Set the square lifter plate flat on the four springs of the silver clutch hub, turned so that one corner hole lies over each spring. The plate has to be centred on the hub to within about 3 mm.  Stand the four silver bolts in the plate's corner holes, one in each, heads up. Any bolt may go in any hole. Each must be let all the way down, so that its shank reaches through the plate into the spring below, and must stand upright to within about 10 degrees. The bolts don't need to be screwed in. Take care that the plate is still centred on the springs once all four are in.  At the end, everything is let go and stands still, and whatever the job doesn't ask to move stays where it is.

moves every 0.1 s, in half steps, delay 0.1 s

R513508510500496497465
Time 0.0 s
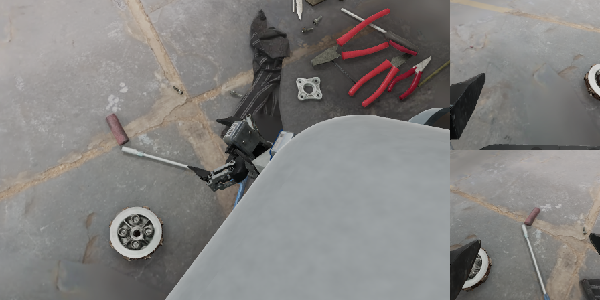C572 R487737331426554540549503587102e621666264 L430742246444558559572499570102e530665139

R527514519500494494465
R544524533499492490473
R551528535498490491491e527476548
R556530541499490490500e526474549
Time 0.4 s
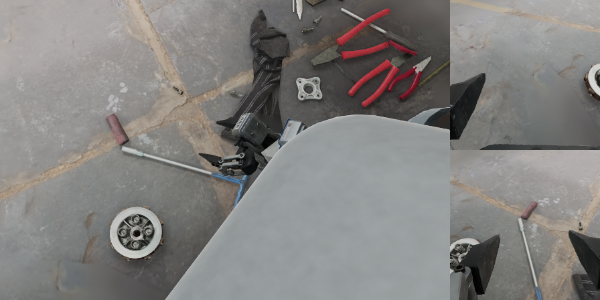C572 R493740334426557536545503589068e624664268 L430742246444558559572499570102e530665139

R556534539499490490500
R555532540499490490500
R556532541499492490500
R556532541499492490500
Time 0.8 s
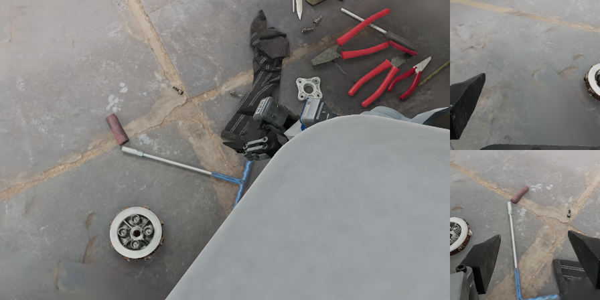C572 R503746342427561529538501593067e628660278 L430742246444558559572499570102e530665139

R556534539499490490500
R555534540499490490500
R555534540499492490500
R555532540499492490500
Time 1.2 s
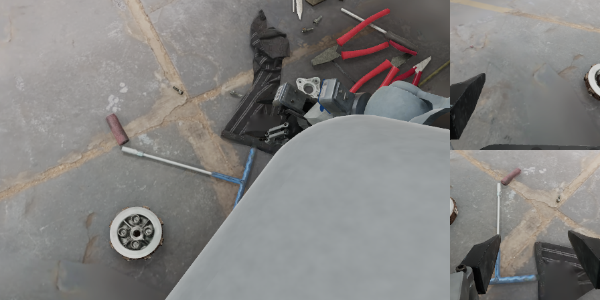C572 R513752349429566524531499595067e630656285 L430742246444558559572499570102e530665139

R556534541499490490500
R556534541499490490500
R555534543499492490500
R552532542499492490500
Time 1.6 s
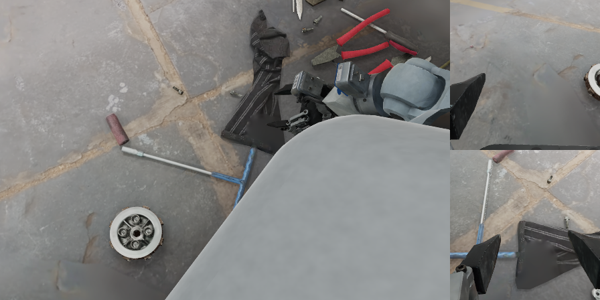C572 R523758356432571518524499597067e631653293 L430742246444558559572499570102e530665139

R550532544498490491500
R550534544498490491500
R552534545499492490500
R552536542499492490500
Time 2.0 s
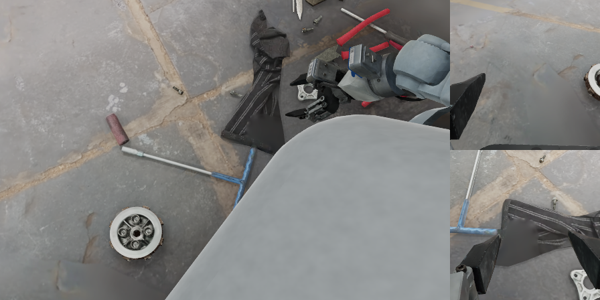C572 R533764364435575512517499599067e630652302 L430742246444558559572499570102e530665139

R551536541499490490500
R551538541499490490500
R551538541499490490500
R551540541499492490500
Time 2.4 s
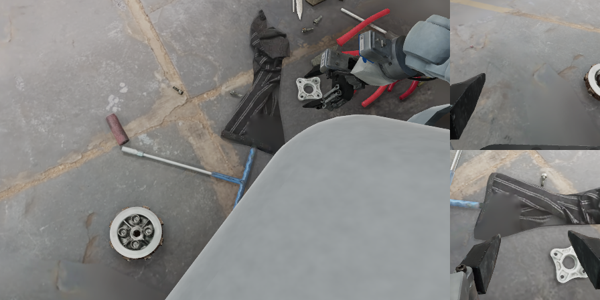C572 R542771371439579507509499600067e627652310 L430742246444558559572499570102e530665139

R549540542498492491500
R545542540498490491500
R543540542499492490500
R529526528500496494500
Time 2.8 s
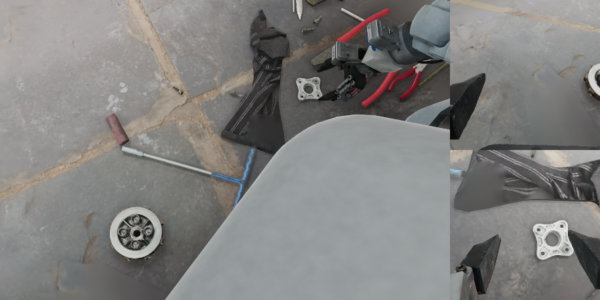C572 R551778379444583501502500600067e623655317 L430742246444558559572499570102e530665139

R521524522499496496500
R517528520499494496500
R515526524500496494500
R514522520
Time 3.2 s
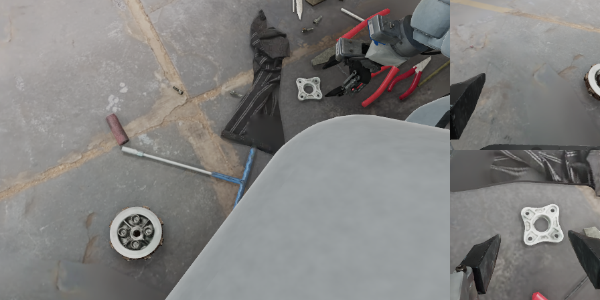C572 R555784383446584499498500600067e619658321 L430742246444558559572499570102e530665139

R509512511500498497500
R502512506
R497514503500496497500
R495516504500496497500
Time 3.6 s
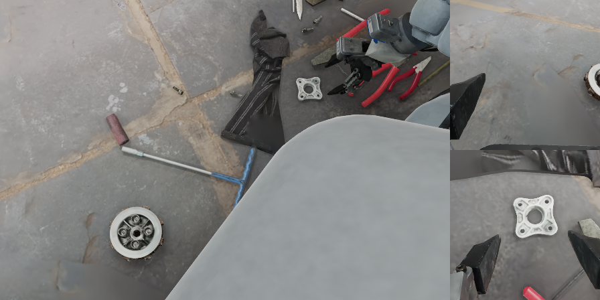C572 R557787385448586498497500600067e616660323 L430742246444558559572499570102e530665139

R495514504499496498500
R497514505497496497500
R497512505
R497508503
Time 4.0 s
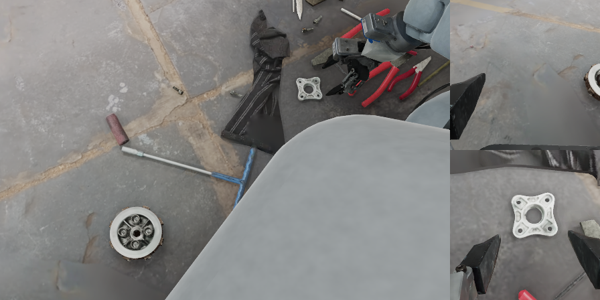C572 R556789386450587496494501600067e613662325 L430742246444558559572499570102e530665139

R502504499
hold
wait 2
R489516499
R479528500
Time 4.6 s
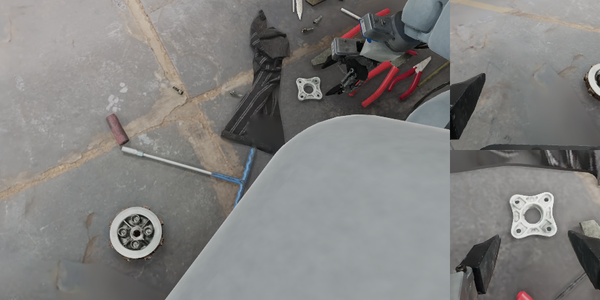C572 R556790386450587496494501600067e612663325 L430742246444558559572499570102e530665139

R480522498
R486516502
R486518502502498499500
R480518498
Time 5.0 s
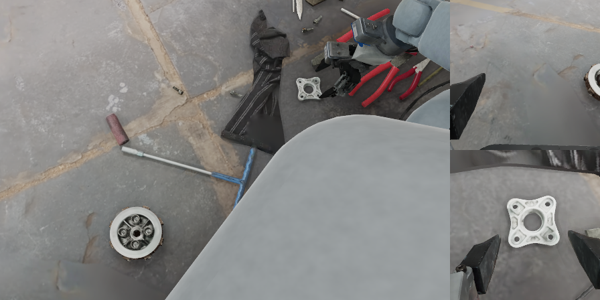C572 R553794386451587496493501600067e609667326 L430742246444558559572499570102e530665139

R484514500
R491508502
R493508501
R492510499
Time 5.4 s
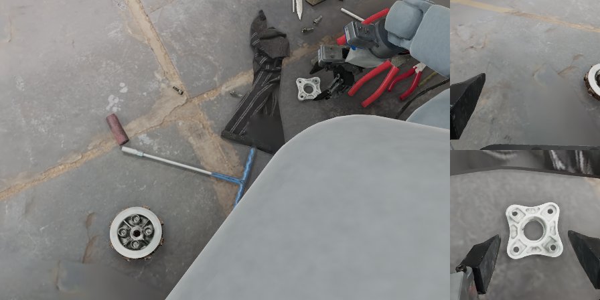C572 R550797386451587496493501600067e606669326 L430742246444558559572499570102e530665139

R487512498
R492508499
R494506500
R496506501
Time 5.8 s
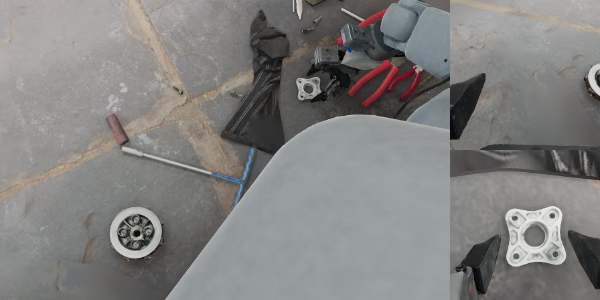C572 R549798386451587496493501600067e605670326 L430742246444558559572499570102e530665139

R496504498
hold
hold
hold
R498500501501500502460
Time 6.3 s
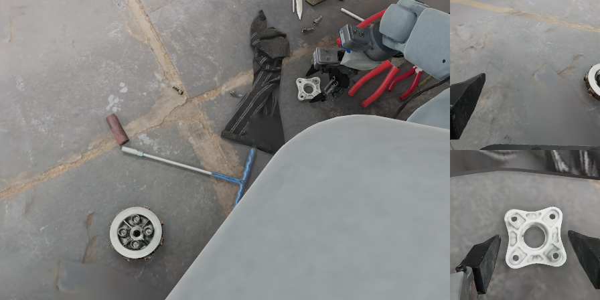C572 R548799386451587496493501600067e604671326 L430742246444558559572499570102e530665139

R498500501501500502460
R500500500500500500460
R502500499500500500460
R502500499500500500460
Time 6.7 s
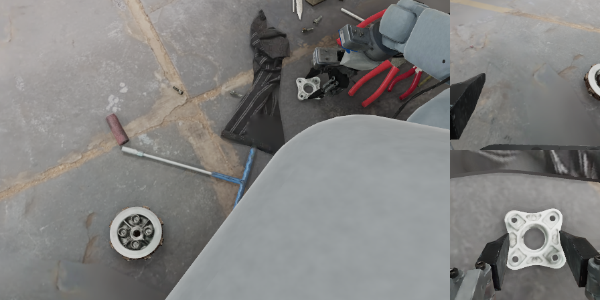C572 R548799386450587496493500600049e604671326 L430742246444558559572499570102e530665139

R502500499500500500460
R500484497500496500490
R499466496500490500490
R487448488500488500490
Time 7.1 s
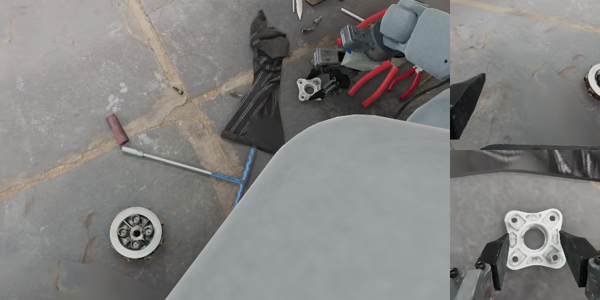C572 R548797385451587495491501600049e606669326 L430742246444558559572499570102e530665139

R472440476500488500490
R466456469500490503490
R468470475500492503490
R483486486
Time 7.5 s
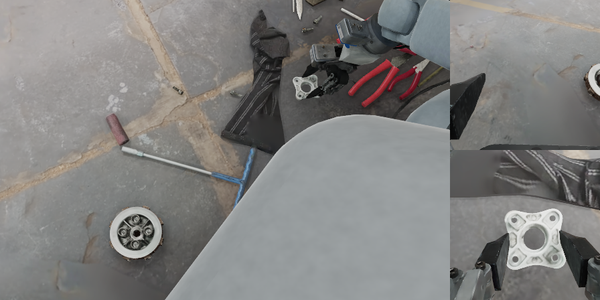C572 R544788381451587491484501599049e611663326 L430742246444558559572499570102e530665139

R490492498
R497498503
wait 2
R489490493500498500490
R481482484502496499490
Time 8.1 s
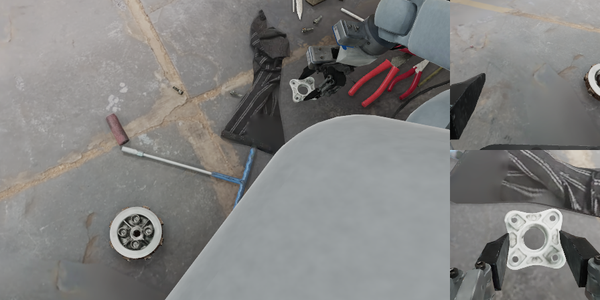C572 R543787379451587491483501599049e612662326 L430742246444558559572499570102e530665139

R463474469501492502490
R452474456501488502490
R446476452500488500490
R443476451500488500490
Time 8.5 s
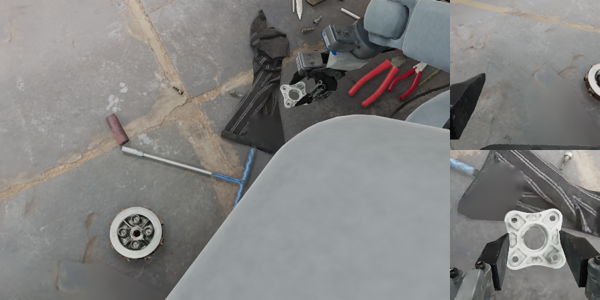C572 R536783374452587489478500598049e614660326 L430742246444558559572499570102e530665139

R442480450500486503490
R443482449500486503490
R443486449500488500490
R437484451500488500490
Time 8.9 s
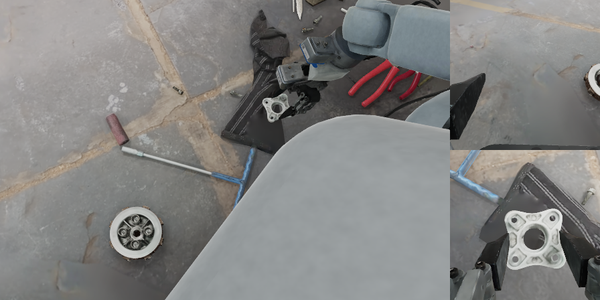C572 R526780364453587485470501595049e614660327 L430742246444558559572499570102e530665139

R436486449500488503490
R439488450500488503490
R440490448498488501490
R437490448498488501490
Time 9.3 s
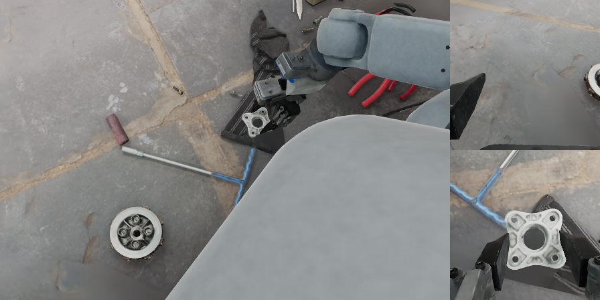C572 R515778355455587481463501593049e612662327 L430742246444558559572499570102e530665139

R437490451500488503490
R439492450501488502490
R439494450501488502490
R437494448498488501490
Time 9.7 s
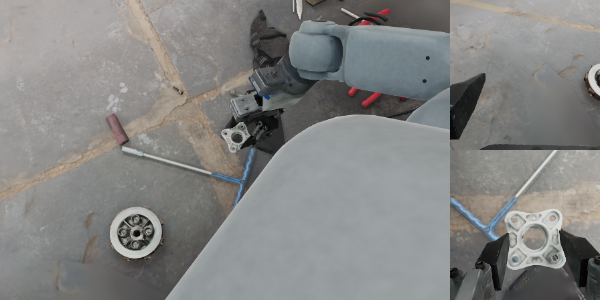C572 R504777345456587478455500589049e607667328 L430742246444558559572499570102e530665139

R439496450498490501490
R437496451500490503490
R439498450498488501490
R440498451500488500490
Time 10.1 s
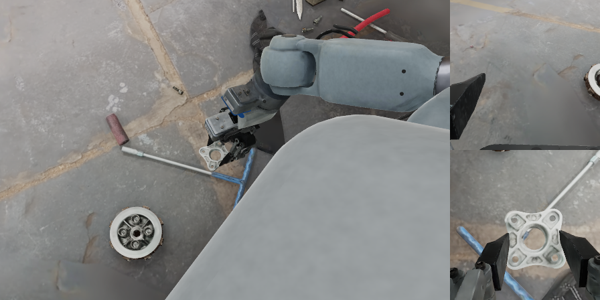C572 R493777336458587474449501586049e601672328 L430742246444558559572499570102e530665139

R440498454501488502490
R440500448500488503490
R442502450498488501490
R443504451500490500490
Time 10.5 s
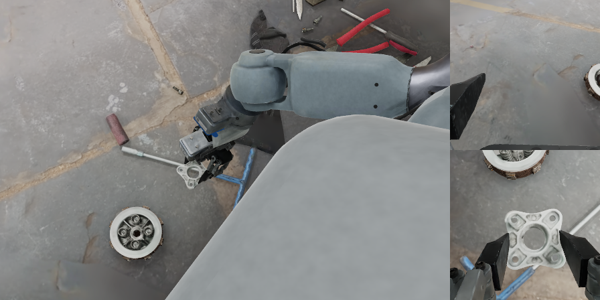C572 R481777326460587471442500581049e593678327 L430742246444558559572499570102e530665139

R443506454500490500490
R443508451498488501490
R443512454500488500490
R448512458500490500490
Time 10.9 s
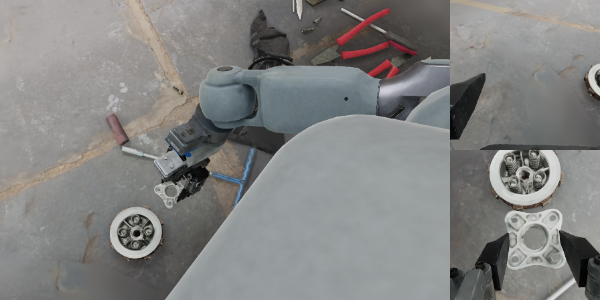C572 R470779317462587468436500577049e583684327 L430742246444558559572499570102e530665139

R465508472
R476510481500496500490
R476514481502494499490
R471510475500494500490
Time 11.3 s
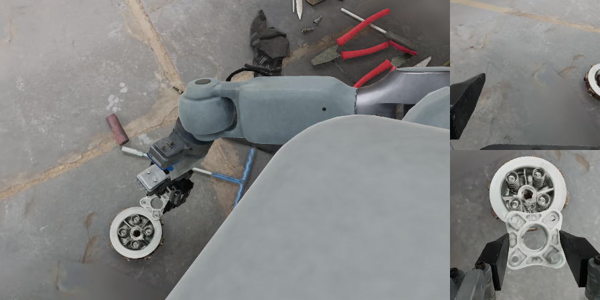C572 R463781311464587466432500574049e576687326 L430742246444558559572499570102e530665139

R476508481
R487506490500498500490
R491508492500496500490
R489510493
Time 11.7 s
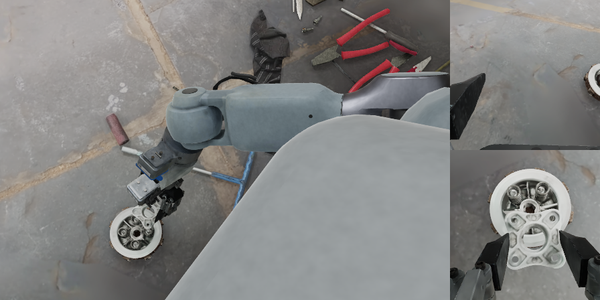C572 R460782307465587465430500572049e572689325 L430742246444558559572499570102e530665139

R489510491500496500490
R489508491500494500490
R489508493
R489508493
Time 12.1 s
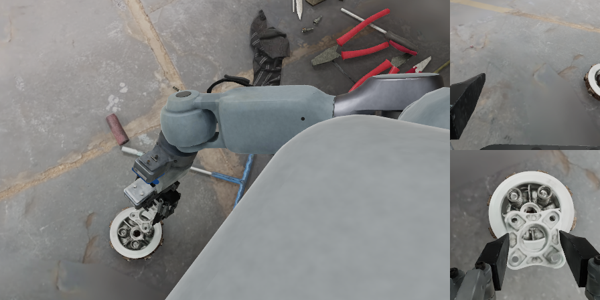C572 R458784306466587464428501570049e569690325 L430742246444558559572499570102e530665139

R495506497
hold
hold
hold
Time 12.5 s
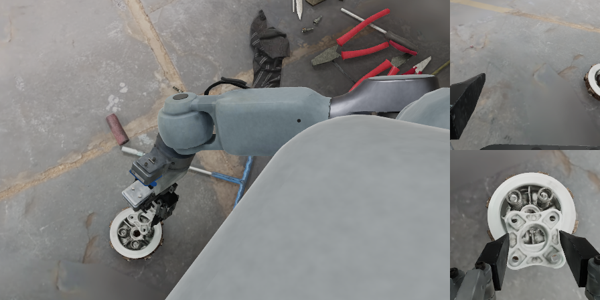C572 R457785305466587464428501569049e568690324 L430742246444558559572499570102e530665139

hold
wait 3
R494500492500498500490
R489500483
R486500480
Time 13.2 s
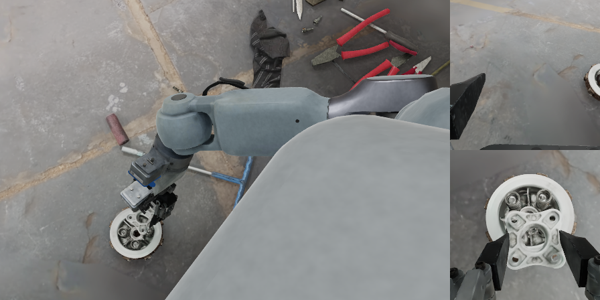C572 R456785304466587464428500569049e567690324 L430742246444558559572499570102e530665139

R487502482
R487504485500498500490
R489506483
R494504490
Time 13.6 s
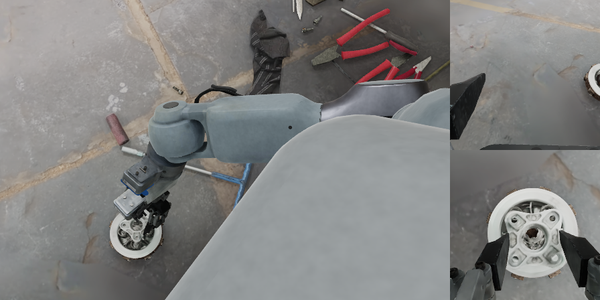C572 R453785301466587463427500568049e564692323 L430742246444558559572499570102e530665139

R496506493
R496510495
R498510494
R500508497
